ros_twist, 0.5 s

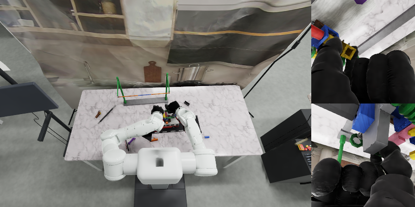R 490 -77 168, -3 55 -83, -99 -11 -3, 11, tips 9 -152 192, -4 -158 183, -12 -132 120, 20 -127 119, 24 -145 107. L 439 -8 184, 3 -19 -98, 99 15 0, 16, tips -7 144 206, -4 163 190, -15 134 118, 3 130 110, 11 131 104. Camera -185 2 1382, 52 1 -85, -2 -100 -2

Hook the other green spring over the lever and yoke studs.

right_twist: {linear: {x: -0.011, y: 0.001, z: -0.004}, angular: {x: -0.07, y: 0.00, z: 0.02}}
right_gripper: {position: 0.000}
right_thumb: {thumb_x: 0.000, thumb_y: 0.000, thumb_z: 0.000}
right_index: {index_x: 0.000, index_y: 0.000, index_z: 0.000}
right_middle: {middle_x: 0.000, middle_y: 0.000, middle_z: 0.000}
right_ring: {ring_x: 0.000, ring_y: 0.000, ring_z: 0.000}
right_little: {little_x: 0.000, little_y: 0.000, little_z: 0.000}
left_twist: {linear: {x: 0.000, y: 0.000, z: 0.000}, angular: {x: 0.00, y: 0.00, z: 0.00}}
left_gripper: {position: 0.010}
left_thumb: {thumb_x: 0.000, thumb_y: 0.000, thumb_z: 0.000}
left_index: {index_x: 0.000, index_y: 0.000, index_z: 0.000}
left_middle: {middle_x: 0.000, middle_y: 0.000, middle_z: 0.000}
left_ring: {ring_x: 0.000, ring_y: 0.000, ring_z: 0.000}
left_little: {little_x: 0.000, little_y: 0.000, little_z: 0.000}
